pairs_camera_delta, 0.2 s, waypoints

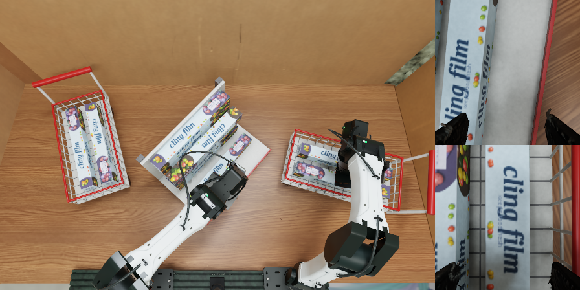R 431 102 853, 40 40 82, -28 91 -31, 61. L 22 136 862, 16 -5 99, 82 56 -10, 58. Camera 988, 0 -32 -95

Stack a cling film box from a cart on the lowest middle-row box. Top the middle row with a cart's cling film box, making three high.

R: position x=+0 y=+0 z=+0 grip=-1 | L: position x=-19 y=+20 z=-28 rotation rx=+2.8 ry=-3.4 rz=-7.9 grip=+1
